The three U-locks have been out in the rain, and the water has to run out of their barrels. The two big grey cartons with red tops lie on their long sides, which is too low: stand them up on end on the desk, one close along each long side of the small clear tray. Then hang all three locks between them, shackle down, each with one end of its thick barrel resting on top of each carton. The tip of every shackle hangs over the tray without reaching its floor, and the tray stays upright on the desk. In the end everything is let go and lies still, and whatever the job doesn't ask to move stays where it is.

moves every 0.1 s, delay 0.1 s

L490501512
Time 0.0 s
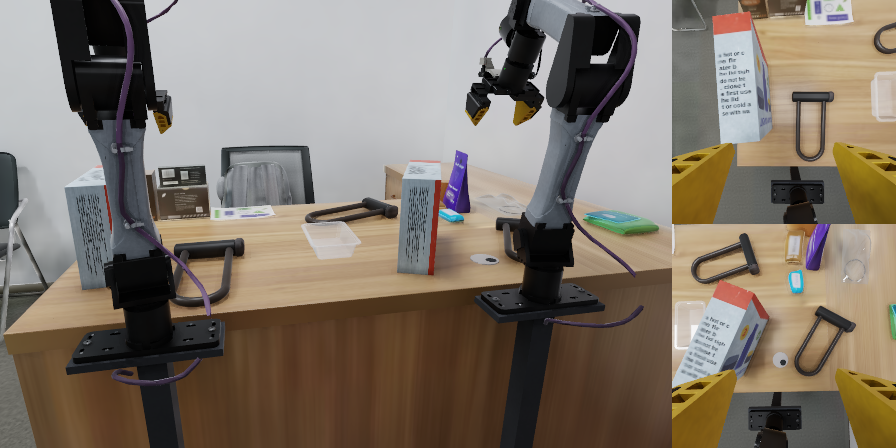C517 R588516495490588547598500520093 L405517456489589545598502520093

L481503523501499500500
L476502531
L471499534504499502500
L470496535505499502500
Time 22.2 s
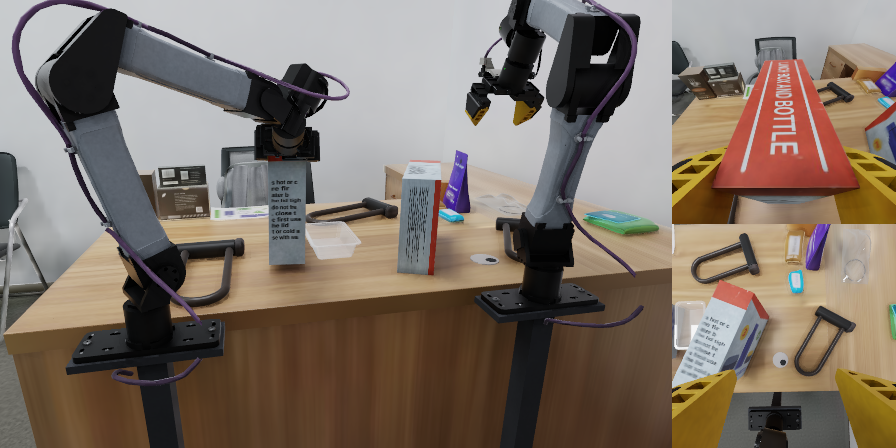C517 R588516495490588547598500520093 L475530476487537592599504513074

L488486502508491500490
L489488501506492500490
L491491500504494501490
L493494499503496501490
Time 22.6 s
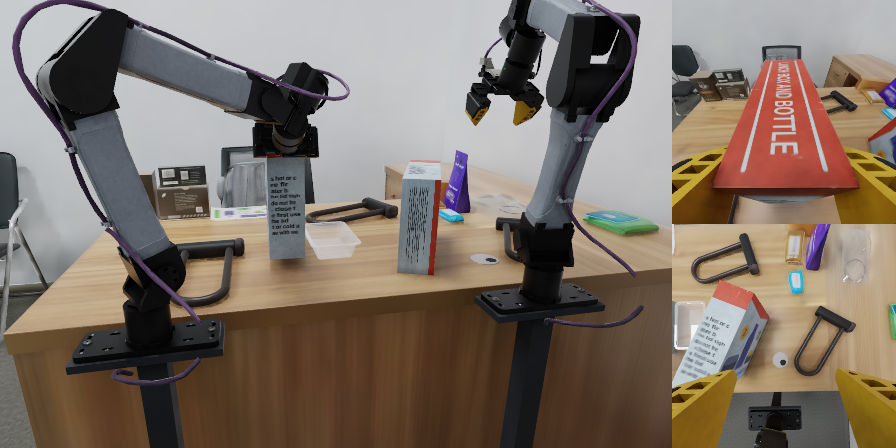C517 R588516495490588547598500520093 L473527476481531593598502519074

L496496499
L498498499
hold
hold
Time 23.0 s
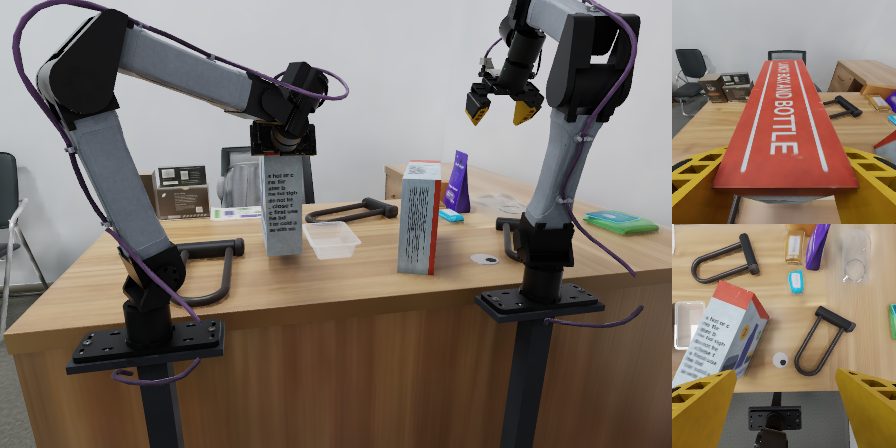C517 R588516495490588547598500520093 L472526476478529593597502522074

hold
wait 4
L505505501
L508510501
L510513502
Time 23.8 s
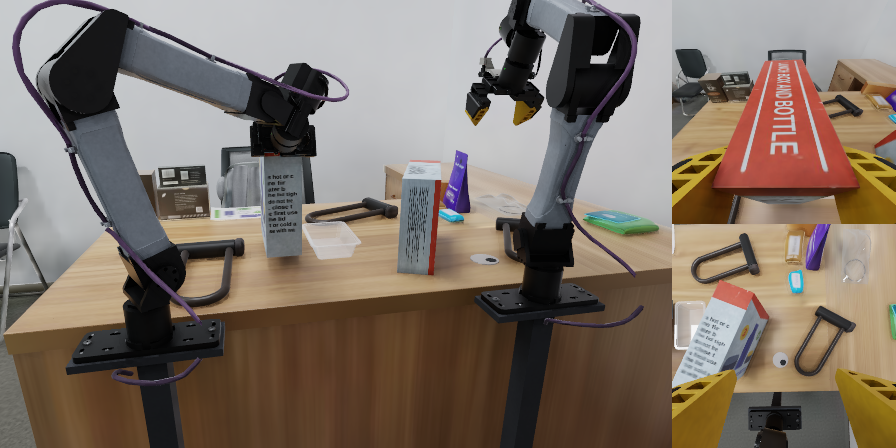C517 R588516495490588547598500520093 L472527476479530593598502522074

L509512504
L508514505
L506515505
L505516504
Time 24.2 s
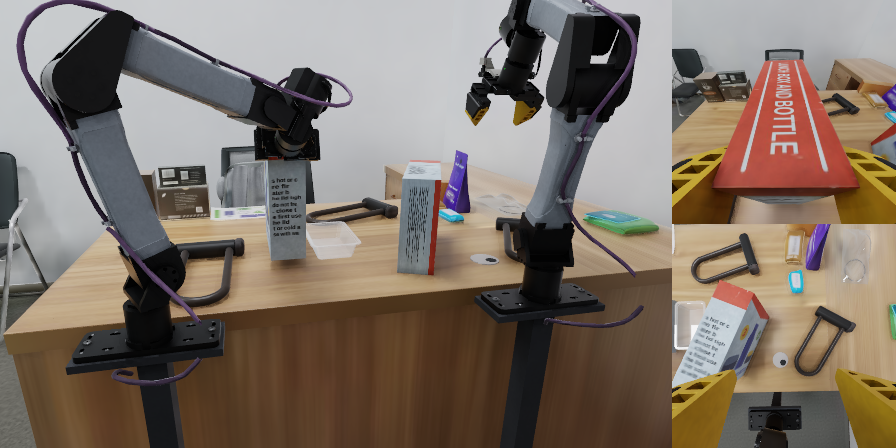C517 R588516495490588547598500520093 L474529476480529593598502520074

L504514504
L503513504
L503513503
L503512503
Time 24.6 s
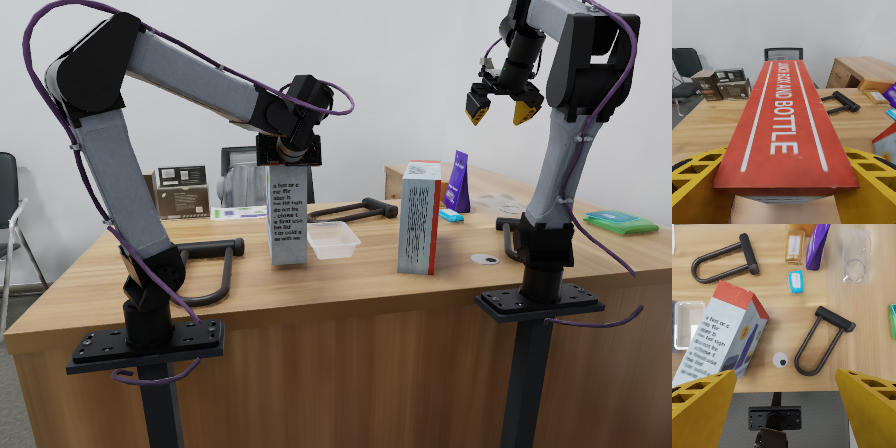C517 R588516495490588547598500520093 L475532476480530593598502520074

L503510503
L502508503
L502507503
L501507503
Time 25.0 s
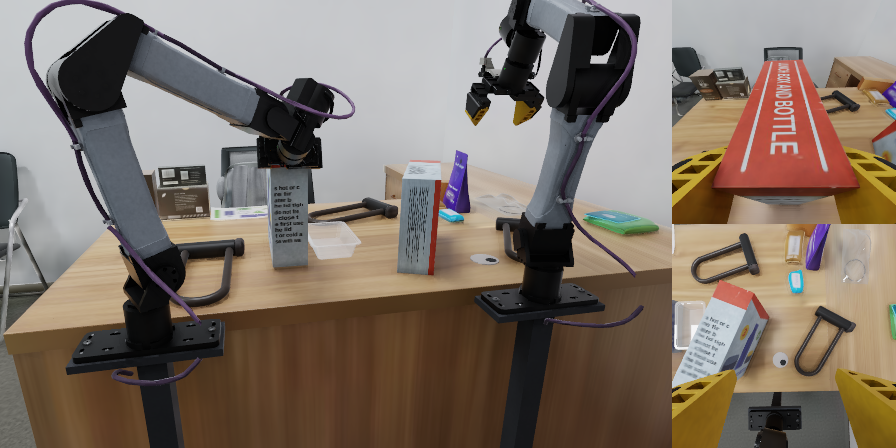C517 R588516495490588547598500520093 L475533476481530594598502520074

L501507503
L501506502
L500504501
L500503501
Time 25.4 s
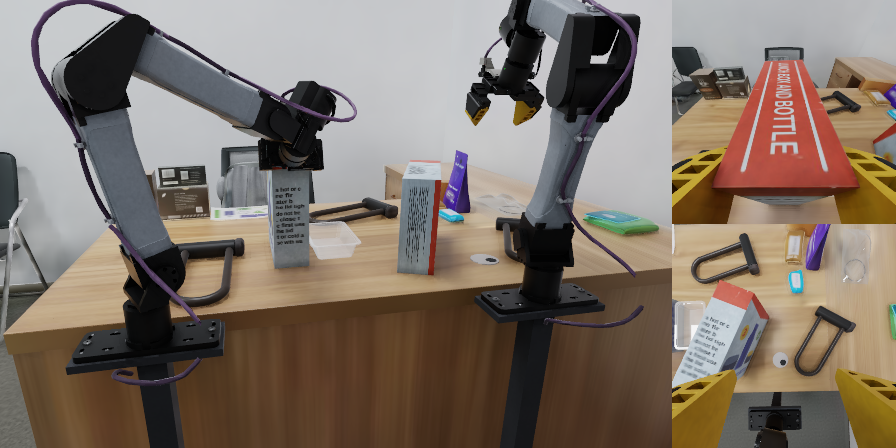C517 R588516495490588547598500520093 L476534477479529593598502521074

L500503500
L499502500
L499502500
L500502500
L500502500
L500502500
L500502500
L500502500
L500502500
L500502500499500501520
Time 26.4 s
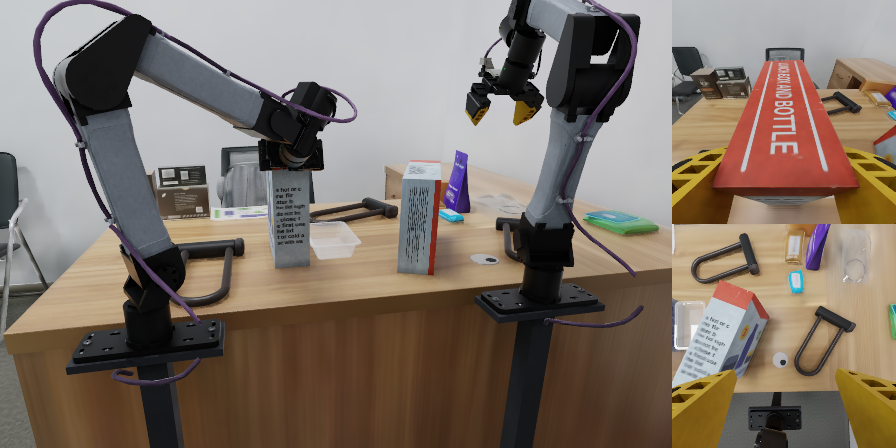C517 R588516495490588547598500520093 L476534477479529593598501522074

L500502500499500501520
L500502500499500501518
L501505500
L503506499497502501500
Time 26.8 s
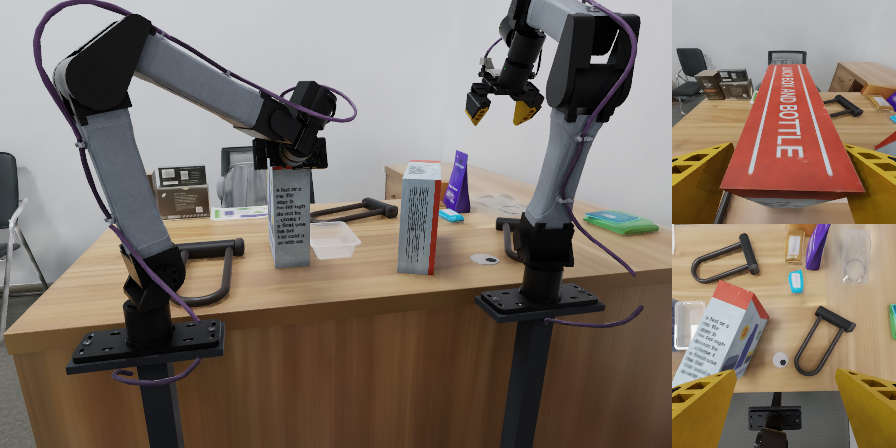C517 R588516495490588547598500520093 L475533477477527593597501524092

L503506499497502501500
L503506499497502501500
L502506499497502502500
L501506499497502502500
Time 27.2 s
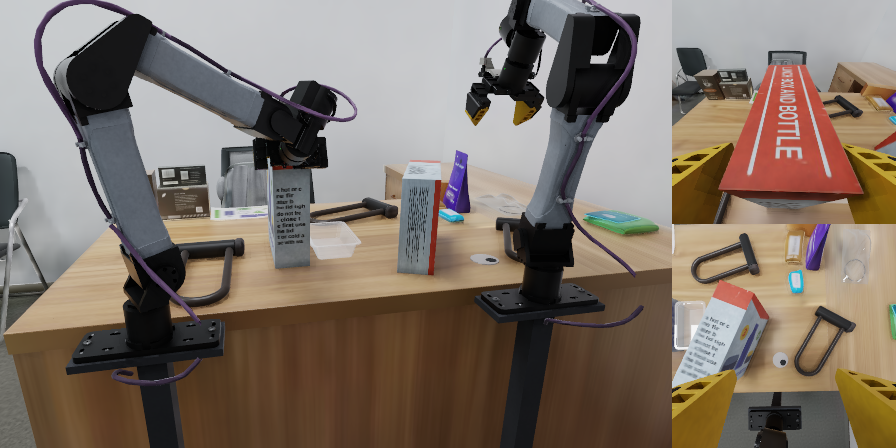C517 R588516495490588547598500520093 L475533477477527593597500524092

L501505499498502501500
L501504499
L501503499
L500502499
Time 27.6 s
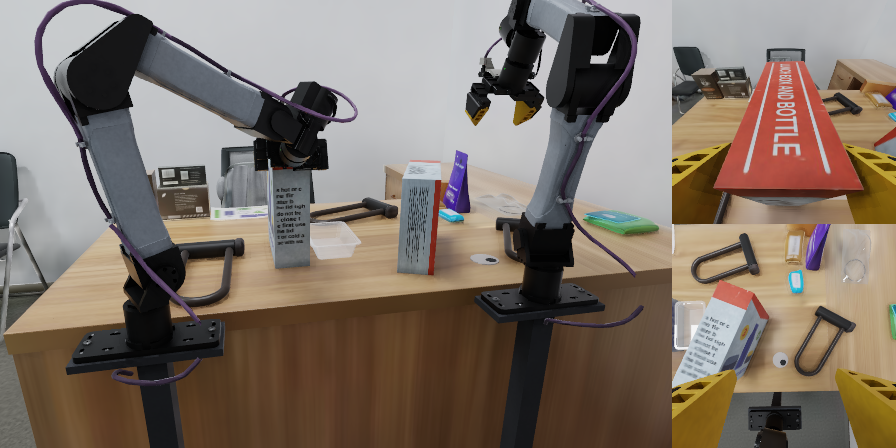C517 R588516495490588547598500520093 L475534477478529593597501522092

L499502500
hold
hold
hold
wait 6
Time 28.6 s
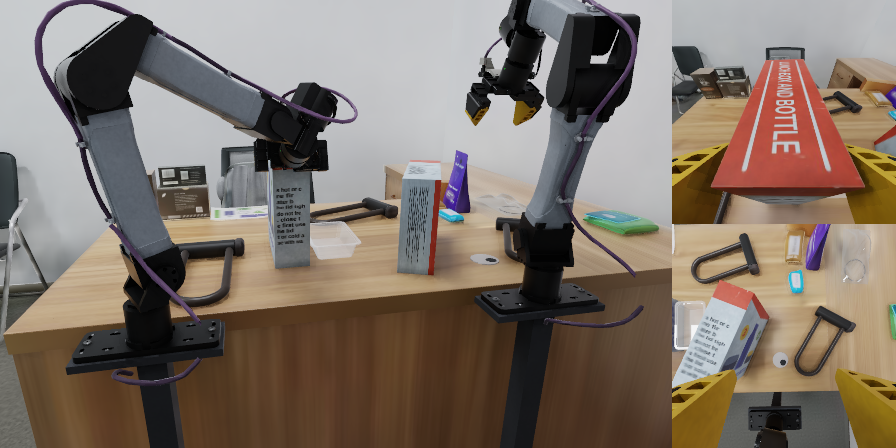C517 R588516495490588547598500520093 L476534477479529593598502522092

hold
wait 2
R489503509501503500500 L501493499
R477506519501506501500 L501488497
R473508524502508501500 L501485497
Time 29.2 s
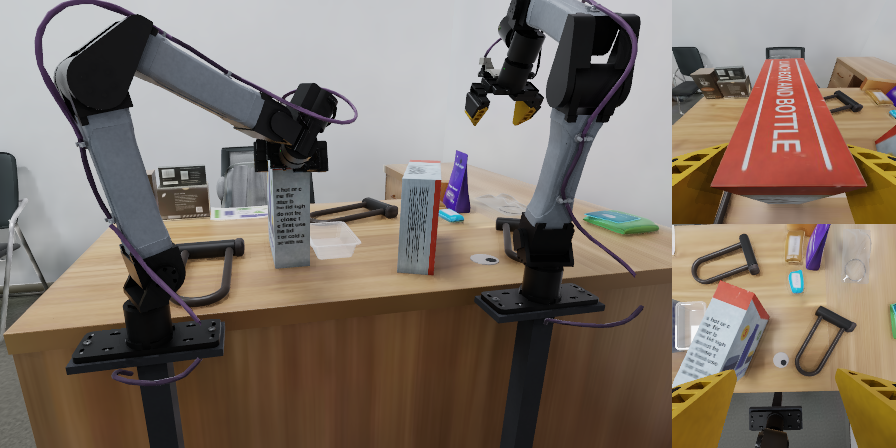C517 R587516496490588547598501520093 L475534477479529593598502522092

R473511530502512501500 L501480496
R475512532503516501500 L501474495
R476511530504515500500 L501473495
R475512530505516500500 L499472494
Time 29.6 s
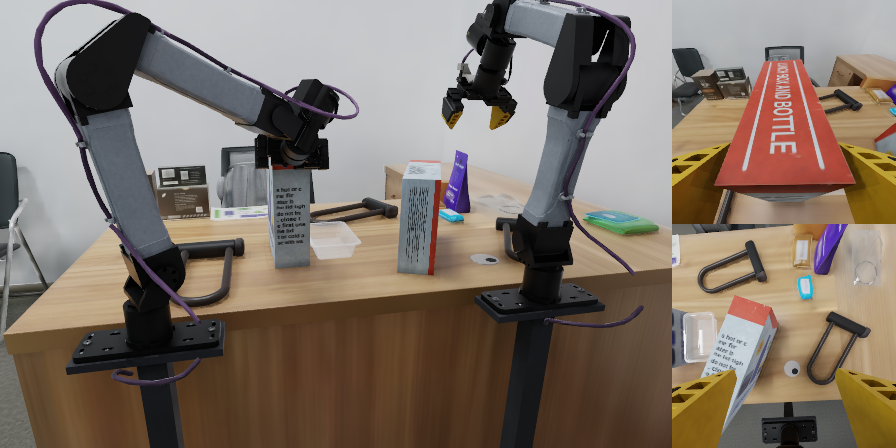C517 R574520503492588547599502514093 L476532476479530593598504521092

R475513531506517500500 L498471494502499498500
R476513529505517500500 L498472494502498498500
R476516530506518500500 L497467493502498498500
R475518530506519500500 L497464491502498498500
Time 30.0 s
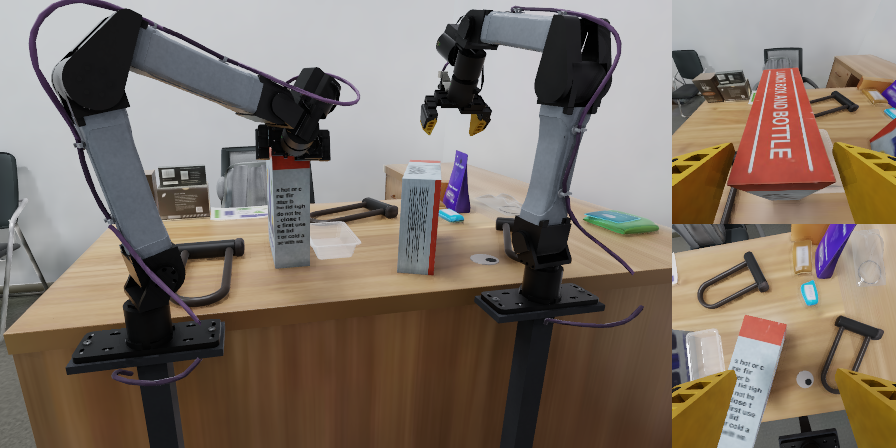C517 R566524510496587550600502504093 L477528476480531593598504520092

R477515527507518500500 L496464491502497498500
R482519524507519499500 L484464484502501496500
R487521522507519499500 L473466477501506496500
R491523520507519498500 L467467473500509495500
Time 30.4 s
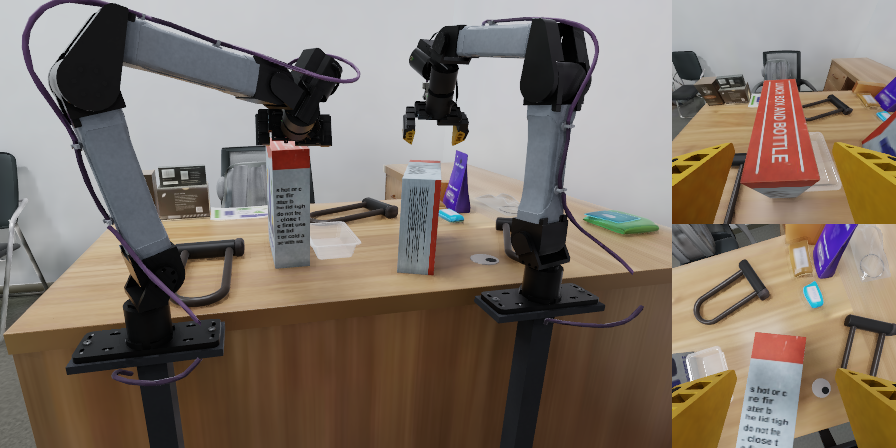C517 R557530516504585553599502489093 L476518472483530594599501517092

R496518515505515498500 L465480471499511496500
R500511511505511498500 L464495474497510499500
R502503507504507498500 L465507476495510502500
R503502505503505498500 L475506482495509502500
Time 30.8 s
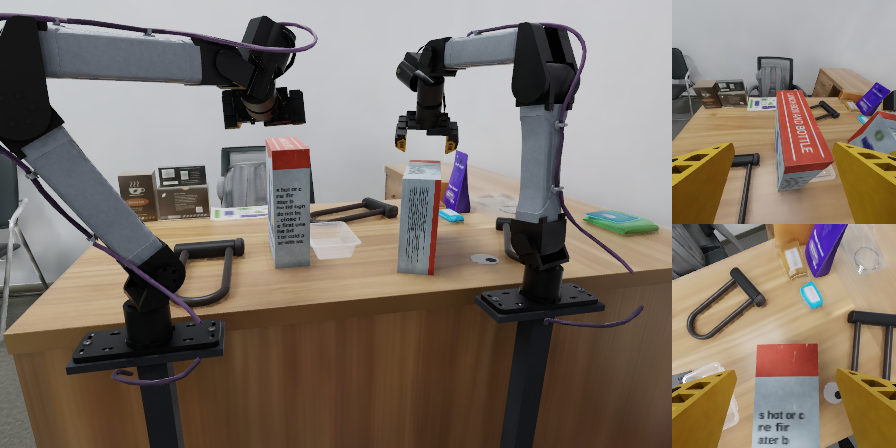C517 R556535519509584554598502480093 L465511464493528596599494509092

R502502503502503498500 L480505484496508502500
R501502503502503498500 L484506485497507502500
R501503502502502498500 L484507485497506502500
R501504501 L485504486498505501500
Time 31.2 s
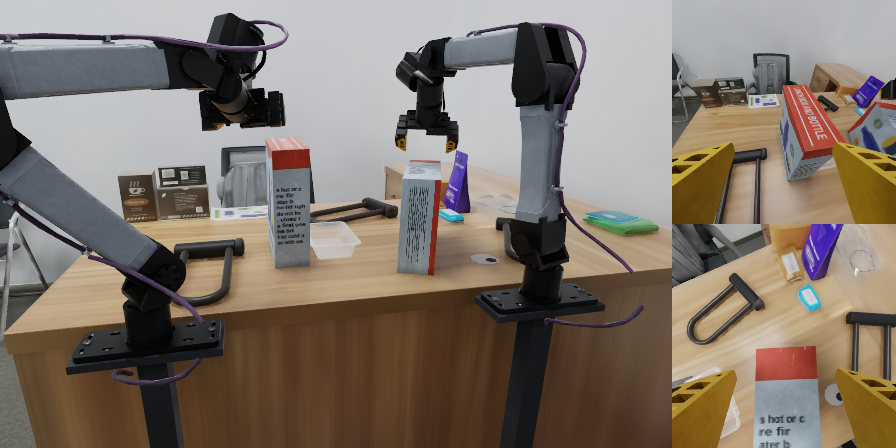C517 R556534520511582556597502478093 L458512460499530595600494503092

R501504501 L488503489498504500500
L490504491498503500500
L491504492498503501500
L491503492498503501500
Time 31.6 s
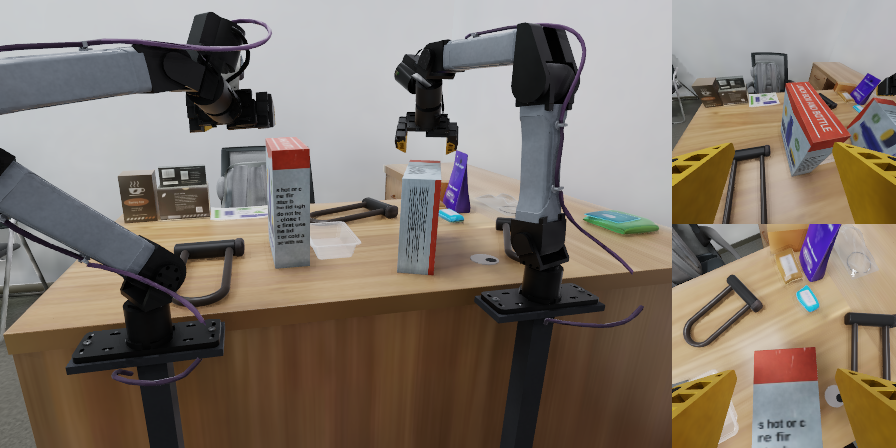C517 R556535520513582556597501477093 L454513456502531595600494500092

L491502492499503500500
L491502492
L494503493
L497502495
